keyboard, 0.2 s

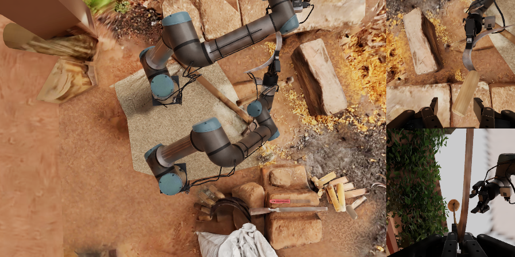R 415 1713 366, 11 -46 88, 18 -86 -47, 4. L 437 1544 523, 16 98 -15, -99 15 -7, 62. Camera 2050, 0 100 -1, 100 0 0

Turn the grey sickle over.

R> k1 e2 l4 x4
